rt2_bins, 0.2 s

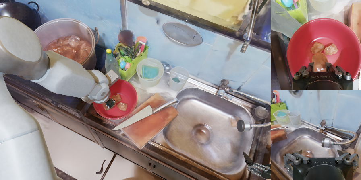R 294 -341 186, 77 22 -60, 27 -96 0, 102. L 457 236 73, 20 -5 -98, -61 -78 -9, 32. Camera 81 74 1007, 44 5 -90, 12 -99 0

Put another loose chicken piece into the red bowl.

0 128 128 128 128 128 128 0 127 127 119 130 129 127 190
